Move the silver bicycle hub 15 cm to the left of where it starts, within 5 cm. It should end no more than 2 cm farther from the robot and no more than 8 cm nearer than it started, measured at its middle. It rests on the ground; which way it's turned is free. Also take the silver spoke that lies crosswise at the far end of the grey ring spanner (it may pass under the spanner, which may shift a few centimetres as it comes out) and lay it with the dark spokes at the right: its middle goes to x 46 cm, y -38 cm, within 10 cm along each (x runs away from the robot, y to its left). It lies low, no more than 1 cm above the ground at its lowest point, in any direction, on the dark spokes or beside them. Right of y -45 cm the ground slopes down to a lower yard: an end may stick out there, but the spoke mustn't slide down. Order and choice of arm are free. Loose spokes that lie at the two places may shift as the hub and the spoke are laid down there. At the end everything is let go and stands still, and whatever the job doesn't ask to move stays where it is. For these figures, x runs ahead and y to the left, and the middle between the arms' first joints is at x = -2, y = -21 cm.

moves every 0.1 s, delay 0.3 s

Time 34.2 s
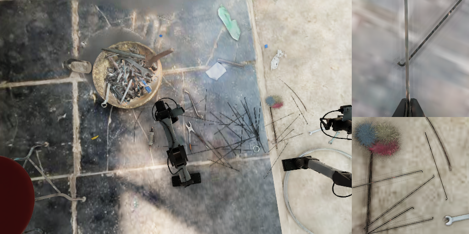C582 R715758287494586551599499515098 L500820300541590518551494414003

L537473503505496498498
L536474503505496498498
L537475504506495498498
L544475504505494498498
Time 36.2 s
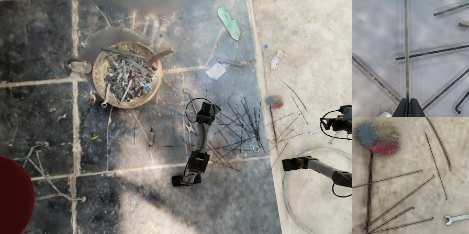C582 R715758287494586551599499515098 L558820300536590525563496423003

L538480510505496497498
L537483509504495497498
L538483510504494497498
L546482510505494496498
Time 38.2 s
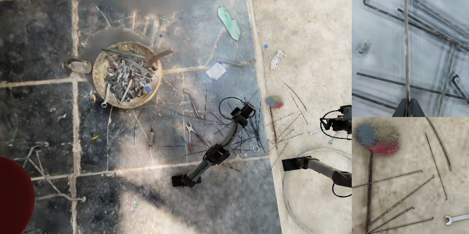C582 R715758287494586551599499515098 L613826306532589534575499433003

L514497508504499496498
L514496506504500497498
L514493506503500497498
L513493505503500497498
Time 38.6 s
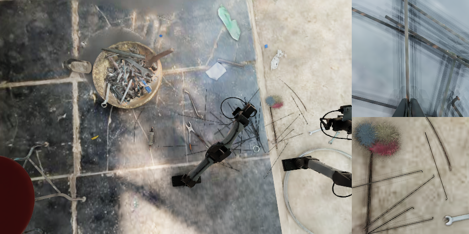C582 R715758287494586551599499515098 L616832307531589534576499435003

L512494503503500497498
L512496502502500497498
L512499502502500498498
L511498501
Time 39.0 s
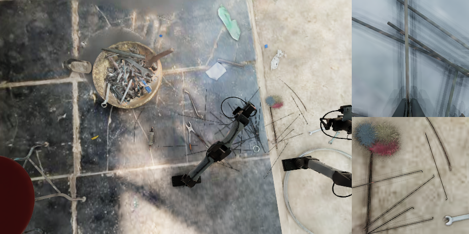C582 R715758287494586551599499515098 L617834309531588535576499435003

L509498499
L509498498
L508497497
L508498497
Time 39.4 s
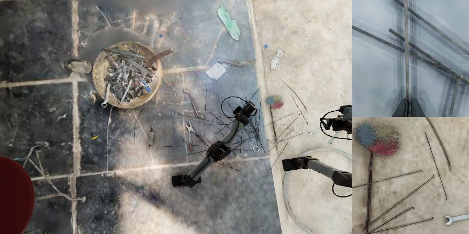C582 R715758287494586551599499515098 L619834310532587537576499435003

L508498497
L507497497
L507497496
L507497496
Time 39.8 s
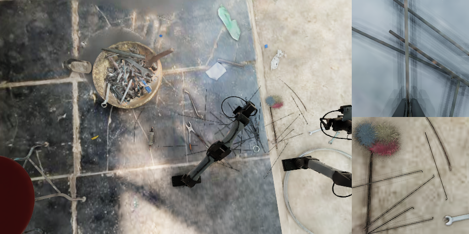C582 R715758287494586551599499515098 L619834310532587537576499435003

L507497496
L507498496
L507497496
L507497496
L507497496
L507498496
L507497496
L507497497
L507498497
L507497497
L506497497
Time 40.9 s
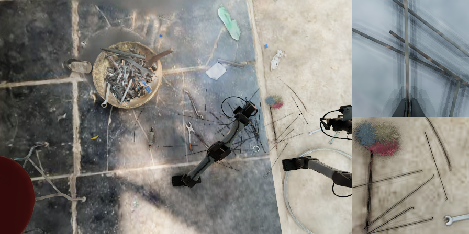C582 R715758287494586551599499515098 L619834310532587537576499436003

L506497497
L506497497
L506498497
L506497497
L506497497
L506497497
L506497497500501499514
L506497497500501499512
L506497497500501498508
L507493499
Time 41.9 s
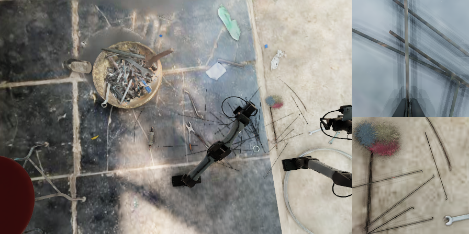C582 R715758287494586551599499515098 L619834310532587537576499436004

L506494498
L506494499
L502477494
L498461490
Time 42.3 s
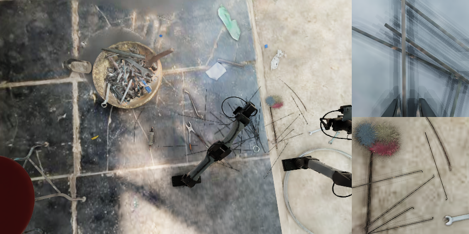C582 R715758287494586551599499515098 L619835310531588536576499435015

L489441480
L484422474503501497500
L492423483506501495500
L491416482507501493500
L484421474505501494500
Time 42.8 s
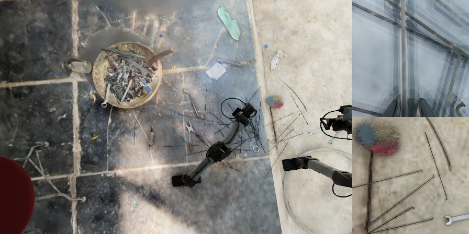C582 R715758287494586551599499515098 L615833305528591532576499436015

L487440477504501496500
L496451489505501495500
L502466496505501495500
L502476496503501496500
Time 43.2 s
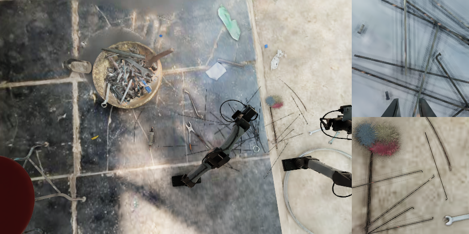C582 R715758287494586551599499515098 L609816298529590533576499435015

L502476496503501496500
L503474497504501496500
L503474497504501496500
L503474497504501496500
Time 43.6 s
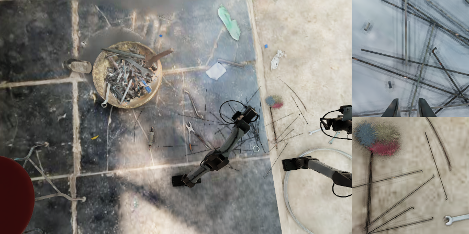C582 R715758287494586551599499515098 L608812297530589534576499435015

L503473497504501496500
L503473498504501496500
L503474498504501496500
L503475499503501496500
L503475499503501496500
L503475499504500496500
L503475500504500496500
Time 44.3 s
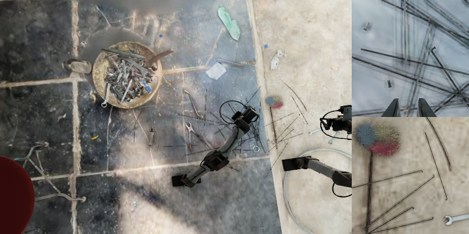C582 R715758287494586551599499515098 L609812297530589534576499435015

L503475500504500496500
L504475500504501496500
L504475500504501496500
L504475500504501495500
L503475500504500495500
L503475500504500496500
L503475499504500496500
L503475499504501496500
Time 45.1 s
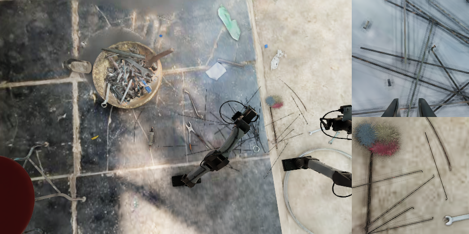C582 R715758287494586551599499515098 L608812297530589534576499435015

L503475499504501496500
L503475499504501496500
L503475500504500496500
L503476499504500496500
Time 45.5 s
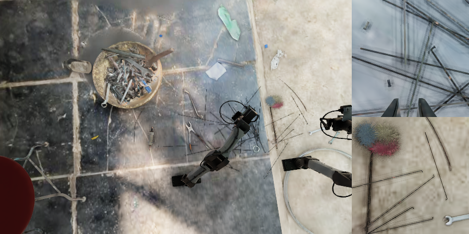C582 R715758287494586551599499515098 L608812297530589534576499435015

L503475499504500496500
L503475499504501496500
L503475499504501496500
L503475499503501496500
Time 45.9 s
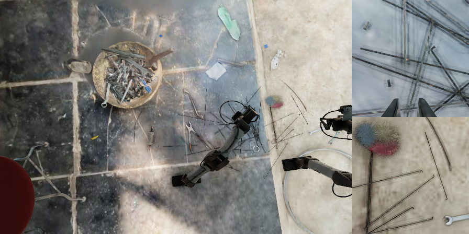C582 R715758287494586551599499515098 L609812297530589534576499435015

L503475500504500496500
L503475500504500496500
L503475500504500496500
L503475500504501496500
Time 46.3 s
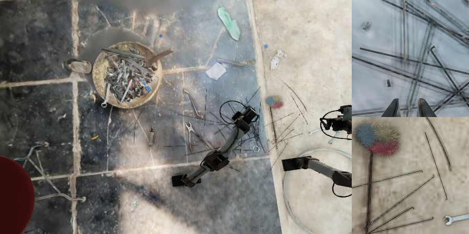C582 R715758287494586551599499515098 L609812296530589534576499435015

done
